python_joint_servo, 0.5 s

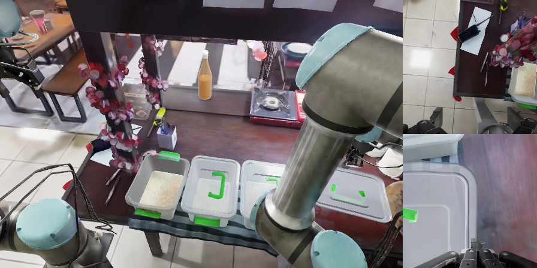R joints 48 -85 127 -131 -87 56, 412 -507 169, 2 4 -100, 99 -15 2, 2. L joints 91 -125 106 -76 -90 -184, 247 469 496, 8 -1 -100, 9 -100 2, 88. Camera -252 -71 899, 72 10 -69, 13 -99 0
right.servo_j([0.838, -1.489, 2.217, -2.288, -1.523, 0.985])
right.gripper.move(0.002)
left.servo_j([1.591, -2.182, 1.842, -1.318, -1.577, -3.206])
left.gripper.move(0.088)

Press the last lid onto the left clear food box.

right.servo_j([0.643, -1.777, 2.162, -1.721, -1.100, 0.375])
right.gripper.move(0.000)
left.servo_j([0.816, -2.353, 1.944, -1.162, -1.572, -4.085])
